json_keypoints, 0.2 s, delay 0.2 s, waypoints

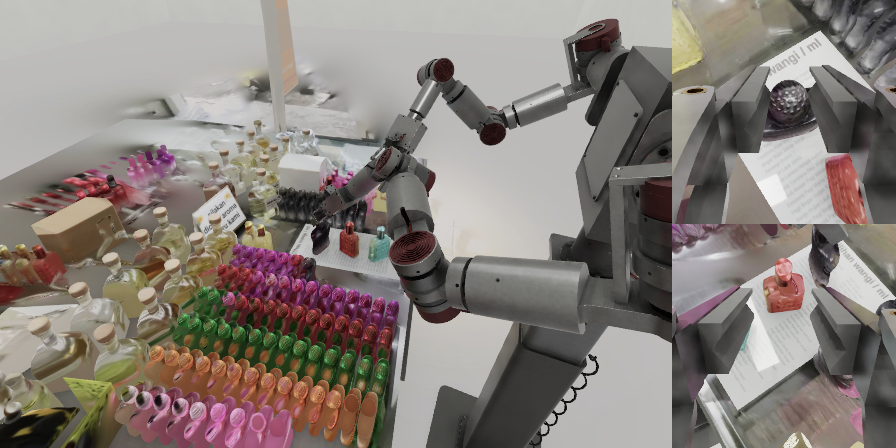R 491 -45 200, 27 59 -76, 91 -42 0, 36. L 611 70 119, 59 -27 -76, -41 -91 0, 24. Camera 229 789 715, 34 -72 -60, -91 -42 0
{"right": {"points": [458.2, -115.0, 291.3, 465.2, -33.0, 199.7, 516.1, -56.4, 199.7]}, "left": {"points": [540.1, 102.4, 210.7, 601.7, 50.3, 119.2, 619.7, 90.1, 119.1]}}

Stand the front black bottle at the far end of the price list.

{"right": {"points": [458.1, -114.6, 291.3, 464.4, -32.5, 199.4, 517.1, -56.9, 199.5]}, "left": {"points": [541.3, 101.9, 211.0, 607.4, 60.8, 119.1, 615.7, 79.0, 119.1]}}
